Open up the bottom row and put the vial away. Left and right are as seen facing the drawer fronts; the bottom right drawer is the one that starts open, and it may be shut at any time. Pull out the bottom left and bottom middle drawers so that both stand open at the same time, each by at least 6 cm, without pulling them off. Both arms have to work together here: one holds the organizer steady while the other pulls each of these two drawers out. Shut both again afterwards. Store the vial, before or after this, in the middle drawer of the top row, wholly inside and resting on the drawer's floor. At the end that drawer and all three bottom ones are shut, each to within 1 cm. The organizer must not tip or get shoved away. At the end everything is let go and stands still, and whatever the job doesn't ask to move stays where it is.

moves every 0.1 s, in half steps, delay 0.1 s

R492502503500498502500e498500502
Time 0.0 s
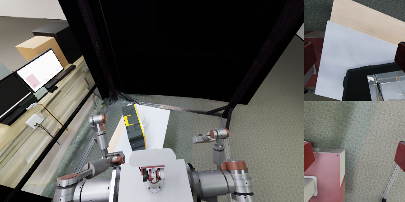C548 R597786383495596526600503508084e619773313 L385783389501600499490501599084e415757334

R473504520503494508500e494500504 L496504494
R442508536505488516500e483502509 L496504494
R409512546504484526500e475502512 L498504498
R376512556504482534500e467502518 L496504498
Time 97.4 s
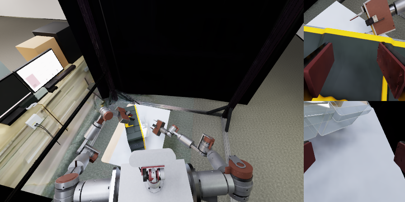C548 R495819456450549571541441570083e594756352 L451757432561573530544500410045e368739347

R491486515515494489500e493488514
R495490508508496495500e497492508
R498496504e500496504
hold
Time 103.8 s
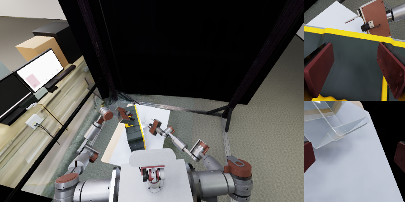C548 R488818457454547575544439565083e579760344 L451757432561573530544500410045e368739347

R517500515498504500500
R515500513
R513502511500502502500
R509500513
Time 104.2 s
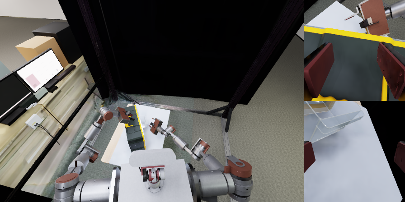C548 R492818460456548576546439565083e580759345 L451757432561573530544500410045e368739347

R505500514500504500500
R503500514
R501500510498502502500
R501498510
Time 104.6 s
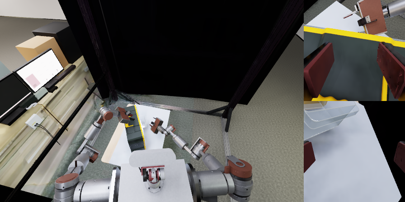C548 R493818463457548577548440564083e579758347 L451757432561573530544500410045e368739347

R503500510
R501500510500502500500
R499498508
R496498506
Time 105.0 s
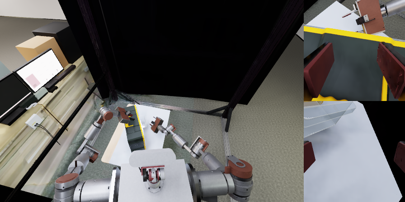C548 R494818465458548577548440564083e578757348 L451757432561573530544500410045e368739347

R496500506500502500500
R496500506
R496500504
R498500504
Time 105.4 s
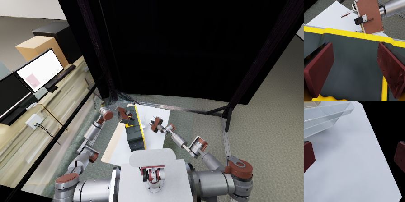C548 R493818466459548577549440564083e576756349 L451757432561573530544500410045e368739347

R498500504498502502500
R498498506
R496498504
R498500504
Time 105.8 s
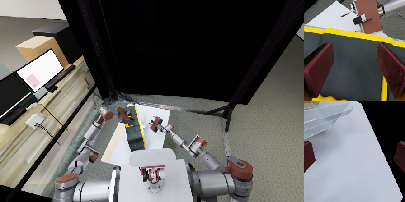C548 R493818467459549577550442564083e575755350 L451757432561573530544500410045e368739347

R498500504
R498500504
R498498504
R496500504500502500500
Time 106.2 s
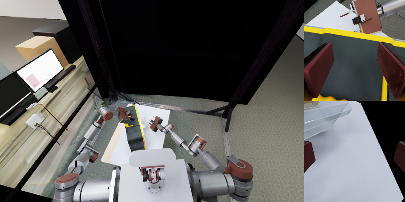C548 R492818468459549577551442564083e574754350 L451757432561573530544500410045e368739347

R498500504
hold
hold
hold
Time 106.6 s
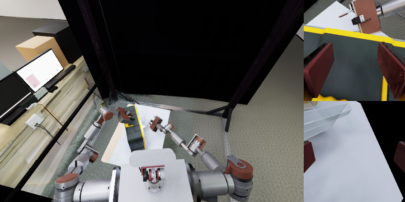C548 R492819468460549577551442563083e572753350 L451757432561573530544500410045e368739347

hold
R488500497
R476500494
R470498492
R472498492
R474500492
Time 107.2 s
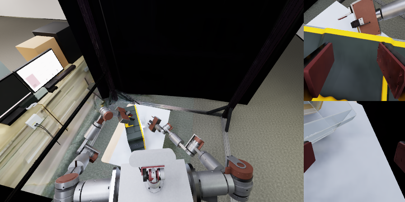C548 R487819467460549577551442563083e567752350 L451757432561573530544500410045e368739347

R472498492
R472498492
R472498492
R484498495
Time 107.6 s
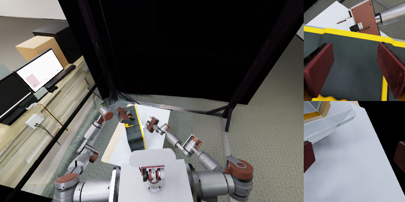C548 R482819466460549578551441563083e562750349 L451757432561573530544500410045e368739347

R484498495
R482500493
R482500493
R484498495
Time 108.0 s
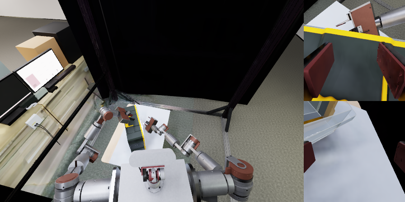C548 R478818464460549578551442563083e558748348 L451757432561573530544500410045e368739347

R484498497
R484500495
R486498495
R488498497
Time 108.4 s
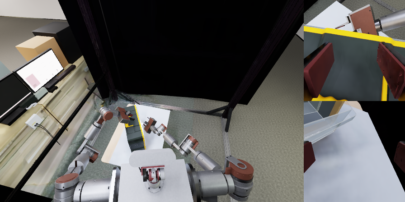C548 R476818464460549578551441563083e555746348 L451757432561573530544500410045e368739347

R490498497
R490498497
R492500497
R492498497
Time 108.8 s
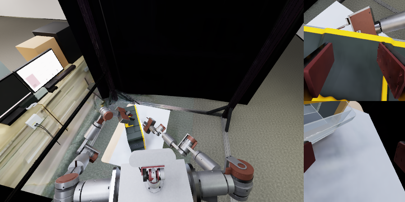C548 R474818463460549578551441563083e553744348 L451757432561573530544500410045e368739347

R492498497
R494500500
R494500500
R494498498
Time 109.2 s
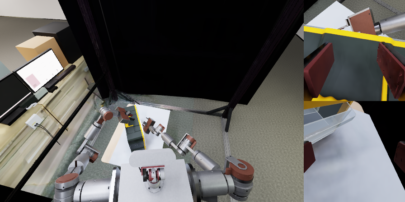C548 R473818463460549578551442563083e551743348 L451757432561573530544500410045e368739347

R494498498
R496500500
R496500498
R494498498
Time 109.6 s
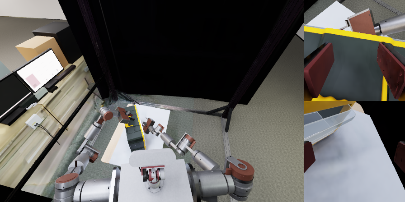C548 R472818463460549578551442563083e549742348 L451757432561573530544500410045e368739347

R496502498
R496500498
R494498500
R496502500
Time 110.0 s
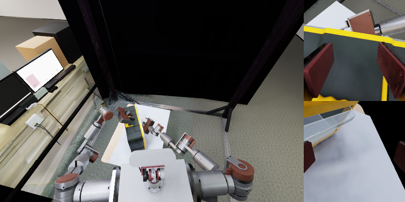C548 R471818462460549578551442563083e548741348 L451757432561573530544500410045e368739347

R496500498
R494498498
hold
hold
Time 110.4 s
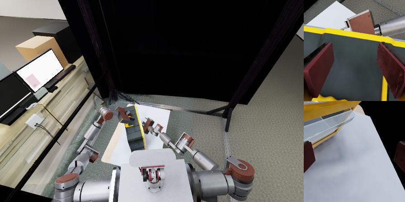C548 R470818462460548578551441563083e548741348 L451757432561573530544500410045e368739347

hold
hold
R512498497
R522496495
R522506497
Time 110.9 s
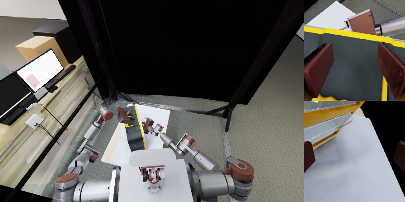C548 R471816461459548578551441563083e552745347 L451757432561573530544500410045e368739347

R518504497
R518498495
R518498495
R518498497
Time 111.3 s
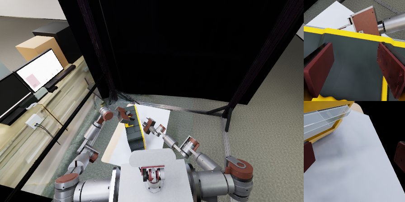C548 R475816460459548578551441563083e559751346 L451757432561573530544500410045e368739347

R518498497
R516500497
R514502497
R510498495
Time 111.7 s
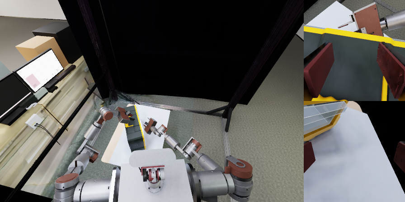C548 R478816460459548578551442563083e563754344 L451757432561573530544500410045e368739347

R510498495
R510500497
R508498497
R508498497
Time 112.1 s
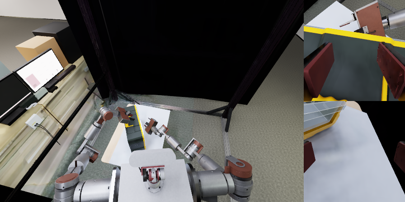C548 R479815459459548578551442563083e566756343 L451757432561573530544500410045e368739347

R506498496
R506498498
R506500496
R506500496
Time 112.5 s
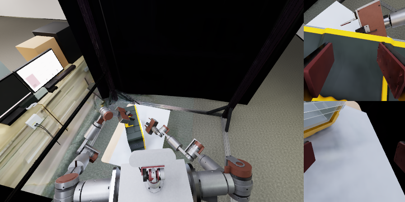C548 R480815458459548578551442563083e568757343 L451757432561573530544500410045e368739347

R504500498e514500507
R502500498e511498509
R504498500
R506498500
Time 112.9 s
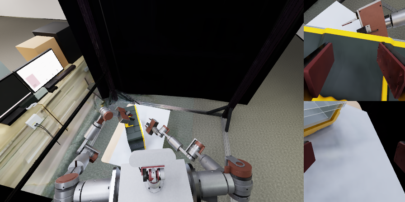C548 R481815458460548578551442563083e570758343 L451757432561573530544500410045e368739347

R506498498
R504498498
R504500498
R504500498
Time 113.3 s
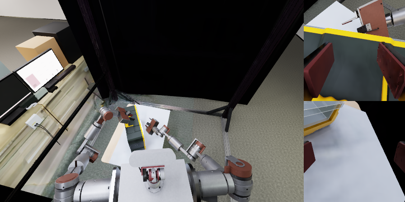C548 R482814458459548578551442563083e571758343 L451757432561573530544500410045e368739347

R504500496
R506498496
R504500500
hold
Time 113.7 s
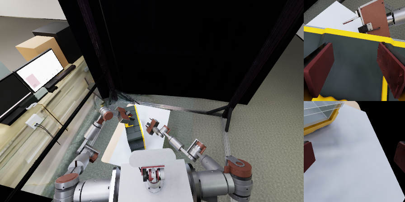C548 R483814457459548578551442563083e572759343 L451757432561573530544500410045e368739347

hold
hold
hold
hold
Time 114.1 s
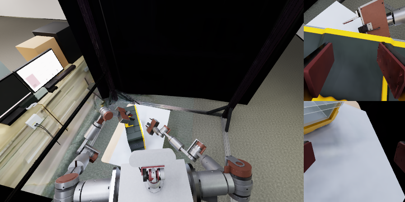C548 R483814457460548578551442563083e572759343 L451757432561573530544500410045e368739347

hold
hold
hold
hold
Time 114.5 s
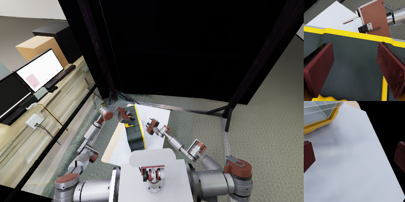C548 R483814457460548578551442563083e572759343 L451757432561573530544500410045e368739347

hold
hold
hold
hold
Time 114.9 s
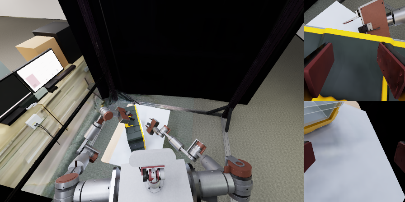C548 R483814457460548578551442563083e572759343 L451757432561573530544500410045e368739347

hold
hold
hold
hold
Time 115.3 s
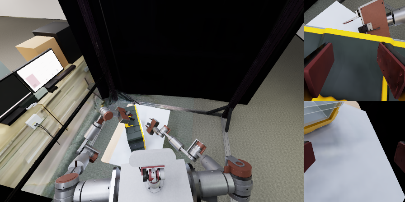C548 R483814457460548578551442563083e572759343 L451757432561573530544500410045e368739347

done
